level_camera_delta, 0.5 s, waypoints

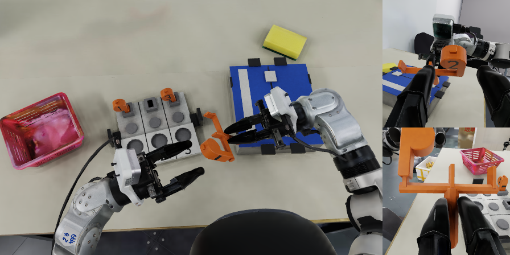R 74 510 214, -96 16 -24, -24 3 97, 14. L -3 468 157, 90 -20 38, 36 -13 -92, 39. Camera 682, 0 91 41, 100 0 0

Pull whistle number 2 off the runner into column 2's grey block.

R500500500500500500486 L535496514504509489499
